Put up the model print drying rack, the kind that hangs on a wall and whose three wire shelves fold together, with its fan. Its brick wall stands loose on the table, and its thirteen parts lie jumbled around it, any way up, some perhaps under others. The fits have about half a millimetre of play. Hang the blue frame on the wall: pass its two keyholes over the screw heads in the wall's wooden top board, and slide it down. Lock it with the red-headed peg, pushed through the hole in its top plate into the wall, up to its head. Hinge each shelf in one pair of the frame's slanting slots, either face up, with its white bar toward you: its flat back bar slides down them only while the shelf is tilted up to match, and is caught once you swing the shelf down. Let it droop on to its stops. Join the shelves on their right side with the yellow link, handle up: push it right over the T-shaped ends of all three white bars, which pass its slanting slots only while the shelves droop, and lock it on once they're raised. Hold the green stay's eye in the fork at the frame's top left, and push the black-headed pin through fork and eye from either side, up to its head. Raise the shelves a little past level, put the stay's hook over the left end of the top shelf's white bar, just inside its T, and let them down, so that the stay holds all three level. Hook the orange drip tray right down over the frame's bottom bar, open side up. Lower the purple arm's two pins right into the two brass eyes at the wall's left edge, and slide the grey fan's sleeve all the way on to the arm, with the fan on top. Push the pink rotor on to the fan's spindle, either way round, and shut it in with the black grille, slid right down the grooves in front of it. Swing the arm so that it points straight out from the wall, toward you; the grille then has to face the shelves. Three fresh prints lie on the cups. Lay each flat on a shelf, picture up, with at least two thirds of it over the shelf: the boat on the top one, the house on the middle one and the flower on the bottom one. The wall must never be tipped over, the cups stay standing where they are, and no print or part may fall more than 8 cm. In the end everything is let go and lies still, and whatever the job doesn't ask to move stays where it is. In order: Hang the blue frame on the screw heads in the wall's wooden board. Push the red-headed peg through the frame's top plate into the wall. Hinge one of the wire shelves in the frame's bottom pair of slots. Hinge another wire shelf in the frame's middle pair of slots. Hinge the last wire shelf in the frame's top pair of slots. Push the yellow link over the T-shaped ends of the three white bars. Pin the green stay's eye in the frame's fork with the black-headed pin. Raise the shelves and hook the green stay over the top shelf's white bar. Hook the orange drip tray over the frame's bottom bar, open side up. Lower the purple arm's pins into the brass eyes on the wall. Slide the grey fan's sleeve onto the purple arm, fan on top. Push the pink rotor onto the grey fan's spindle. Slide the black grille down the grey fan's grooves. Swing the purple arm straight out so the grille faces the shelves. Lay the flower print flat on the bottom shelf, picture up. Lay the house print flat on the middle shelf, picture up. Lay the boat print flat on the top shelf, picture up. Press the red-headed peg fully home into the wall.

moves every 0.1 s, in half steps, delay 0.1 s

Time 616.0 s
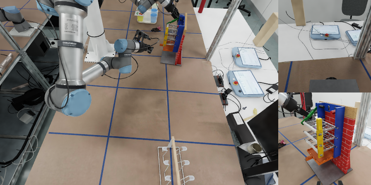C555 R523679468562550561570500429032 L595688577575565486482499402077

L497500492
L497500492
L497500492
L499500492
L499500492
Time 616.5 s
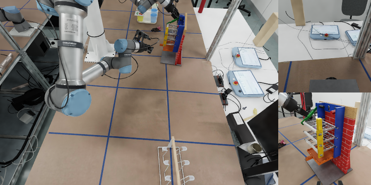C555 R523679468562550561570500429032 L594688576575565486482499402077

L499500492
L499500492
L499500494
L499500494
L499500494
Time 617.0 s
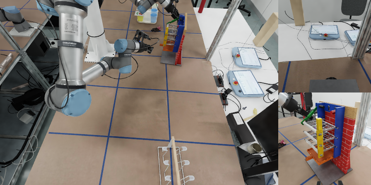C555 R523679468562550561570500429032 L594688575575565486482499402077

L499500494
L497500494
L497500494
L499500494
L499500494
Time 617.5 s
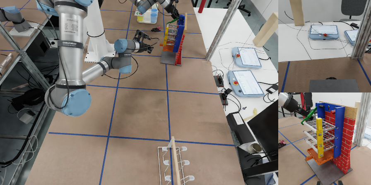C555 R523679468562550561570500429032 L594688574575565486482499402077

L499500494
L499500494
L499500494
L499500494
L499500494
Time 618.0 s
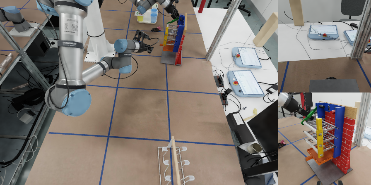C555 R523679468562550561570500429032 L594688572575565486482499402077

L499500494
L499500494
L499500494
L497500494
L497500494
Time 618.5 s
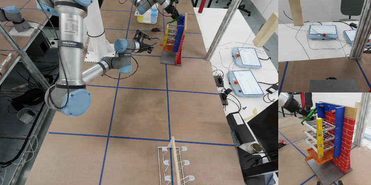C555 R523679468562550561570500429032 L594688571575565486482499402077

L497500494
L499500494
L499500494
L499500494
hold
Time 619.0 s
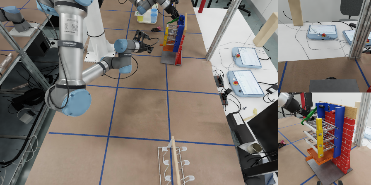C555 R523679468562550561570500429032 L593688570575565486482499402077

L500500496
L500500496
L499500494
L499500494
L499500494
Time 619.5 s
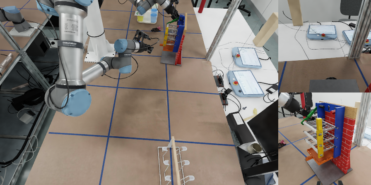C555 R523679468562550561570500429032 L593688569575565486482499402077

L499500494
L498500496
hold
hold
hold
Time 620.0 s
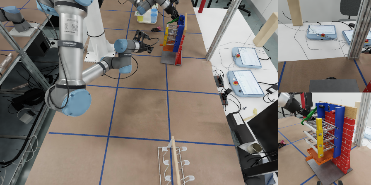C555 R523679468562550561570500429032 L593688568575565486482499402077

hold
L500498500
L500498498
L498498498500500500514
L498498498498500500509
L498498500498500500509
L498498500498500500509
L498498500498500500509
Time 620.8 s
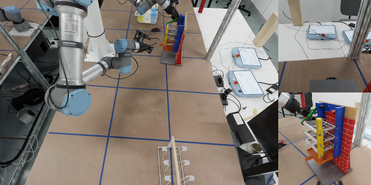C555 R523679468562550561570500429032 L593688568575565486482499402083

hold
hold
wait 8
L488490501
L474478503
L468474506
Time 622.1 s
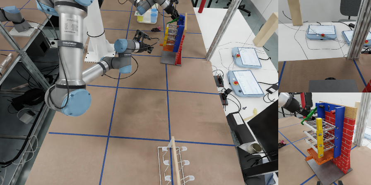C555 R523679468562550561570500429032 L592687568575565485482498402086

L465474508
L465476508502500504500
L467480510
L469482514503500510500
L470486518504500514500
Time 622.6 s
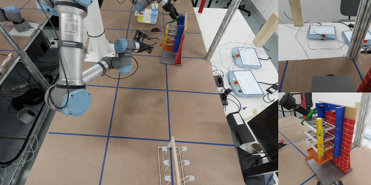C555 R523679468562550561570500429032 L588683569574565486482499402086

L471492525504500518460
L472494533504500522460
L471502544505500530460
L472508552506500538490
L468522568510500549463
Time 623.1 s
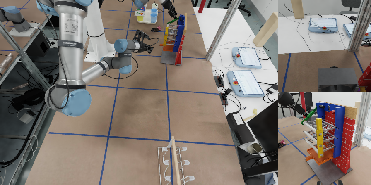C555 R523679468562550561570500429032 L584682573568573487482499402068

L465532582511500559478
L459550601514500573492
L454562612516498583492
L450582626519498594500
L445596637520498600500
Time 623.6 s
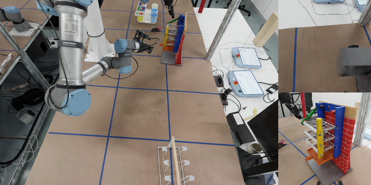C555 R523679468562550561570500429032 L578688587541591493482500402038

L440616648521496610500
L437632656521496616500
L436650658522496618500
L436662658520496621500
L442658642518494609500
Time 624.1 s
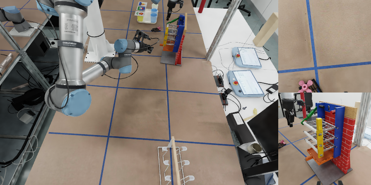C555 R523679468562550561570500429032 L570707610485599506482503402038

L446650627515494597500
L457620596513496575500
L466596572508496555500
L475564543506498536500
L483540524502500522500
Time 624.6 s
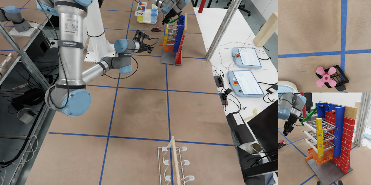C555 R523679468562550561570500429032 L563728628442580513483503402038

L489522511501500512500
L494512503
L496506498
L498504498
L498502496
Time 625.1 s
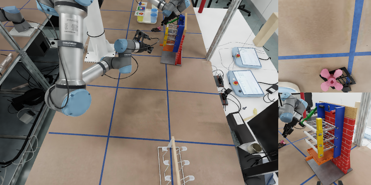C555 R523679468562550561570500429032 L562732631436576513483503401038

hold
hold
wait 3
L504510500
L506520499
L504528502
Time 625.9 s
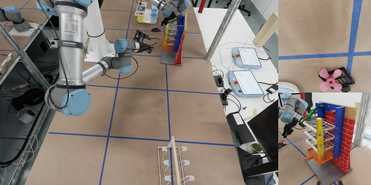C555 R523679468562550561570500429032 L562732630436576513483503402038

L500530502498500502500
L494528503
L490526503
L486524504
L484524504
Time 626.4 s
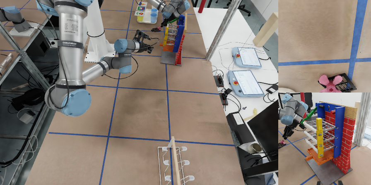C555 R523679468562550561570500429032 L562736630436575513483502402038

L481524506
L481524508
L481524506
L481524506
L487518506500500500462
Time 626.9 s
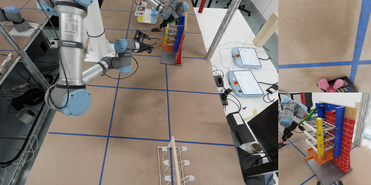C555 R523679468562550561570500429032 L559739630435575513483502402038

L491512505500500500462
L494508505500500500462
L496504502
L498502502500500500474
L498502502500500500483
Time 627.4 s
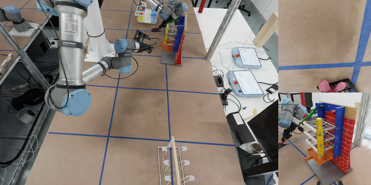C555 R523679468562550561570500429032 L558741631435575513483502402018

L498502502500500500483
L498502502500500500483
L498484502
L498468502
L500440502
L502416502
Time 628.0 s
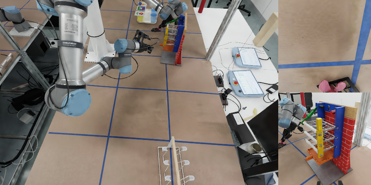C555 R523679468562550561570500429032 L557740631435575513483502402018

L504426504
L504444504
L502466504
L502482504
L502490504
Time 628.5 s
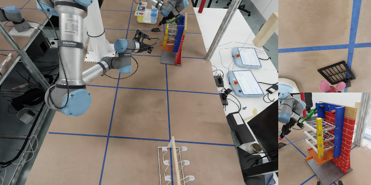C555 R523679468562550561570500429032 L557731630435575513483502402018

L502494504
L504496504
L502498504
L502498502
hold
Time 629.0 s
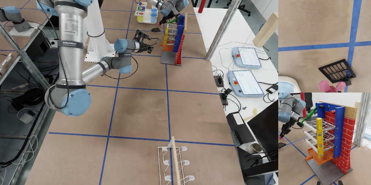C555 R523679468562550561570500429032 L557730631435575513483502402018

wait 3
L502494486498502484490
L507486471497502470490
L514470444493506440490
L517456424488510417490
L521444403486514397490
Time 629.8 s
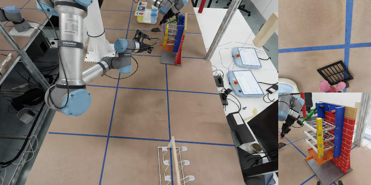C555 R523679468562550561570500429032 L559729628445583513482503402018

L523432389483516383490
L525424380480516377490
L526418374478516374490
L525414370477516372490
L525412370477516370490
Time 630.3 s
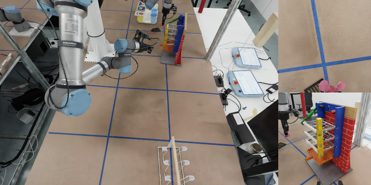C555 R523679468562550561570500429032 L563720614501600510476510403018

L525410370477516370490
L524408372475516372490
L522406373476516374490
L520406377478516374490
L518406379478516376490
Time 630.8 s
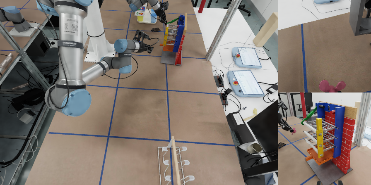C555 R523679468562550561570500429032 L569709595564577497475517405018

L515410386480514377490
L513420400481514387490
L510428410482512397490
L516444430486508417490
L522456445489506435490
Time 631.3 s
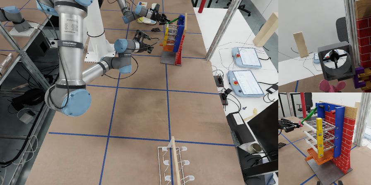C555 R523679468562550561570500429032 L573696577595525483478521405018

L530472462493502457490
L535484474495502472490
L532492482496500486490
L531496488499500492490
L523496493
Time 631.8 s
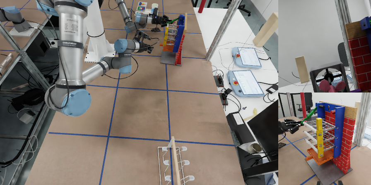C555 R523679468562550561570500429032 L577691571598502481481522404018

L518498496
L510498497
L506500497
hold
hold
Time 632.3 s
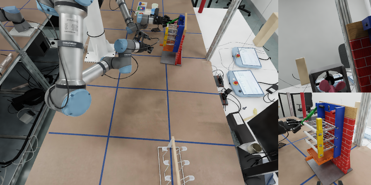C555 R523679468562550561570500429032 L580691571598500481482523404018

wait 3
L500500500500500502490
L502500500500502504490
L504500502501502508490
L504500502501502510490
L506500501501502510490
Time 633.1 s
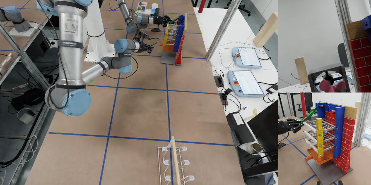C555 R523679468562550561570500429032 L580691570598502481481523405018

L506500501501502510490
L508500499501502508490
L512500499
L516500498
L518500498
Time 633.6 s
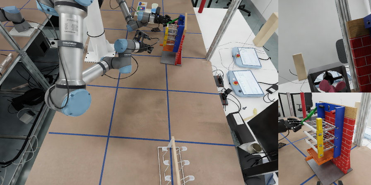C555 R523679468562550561570500429032 L581691570598507480479522405018

L514498498
L510500499
L506500499
hold
hold
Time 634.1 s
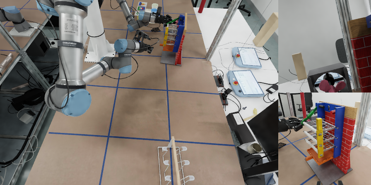C555 R523679468562550561570500429032 L583691570598507479478522405018

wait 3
L502500500
hold
L504500500
L506500499
L508500499
L508500499
L508502497
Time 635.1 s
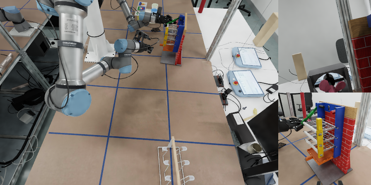C555 R523679468562550561570500429032 L584691570598507480479522405018

L508502497
L508502497
L506500497
L506500499
L506500499
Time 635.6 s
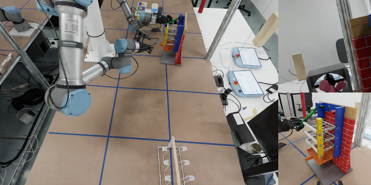C555 R523679468562550561570500429032 L585691570598507480479522405018

L506500499
L508500499
L508500497
L508502497
L508502497
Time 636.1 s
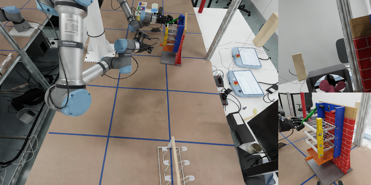C555 R523679468562550561570500429032 L586691570598507480479522405018

L506502497
L504500500
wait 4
L500500500
L502500500
hold
L504500500
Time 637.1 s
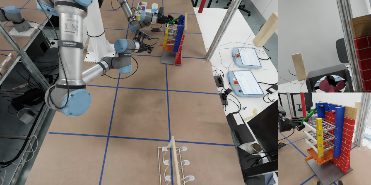C555 R523679468562550561570500429032 L587691569598507480478522405018

L504500500500500500514
L504500500500500500505
L504502500500500500505
L504502500500500500505
hold
